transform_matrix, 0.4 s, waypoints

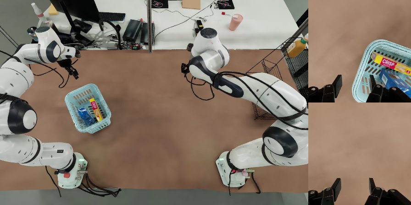R 444 -237 381, 6 3 -100, -21 -98 -4, 56. L 513 506 295, -8 -5 -100, -64 -76 9, 56. Camera -157 -12 1258, 44 -1 -90, -1 -100 0
right matrix: 0.976 -0.208 0.061 0.444 -0.210 -0.977 0.031 -0.237 0.053 -0.043 -0.998 0.381; gripper: 0.056
left matrix: 0.764 -0.640 -0.083 0.513 -0.644 -0.763 -0.047 0.506 -0.033 0.090 -0.995 0.295; gripper: 0.056

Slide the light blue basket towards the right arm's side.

right matrix: 0.955 -0.289 0.059 0.377 -0.293 -0.953 0.080 -0.097 0.034 -0.094 -0.995 0.339
left matrix: 0.509 -0.853 -0.116 0.482 -0.861 -0.505 -0.065 0.508 -0.003 0.133 -0.991 0.198
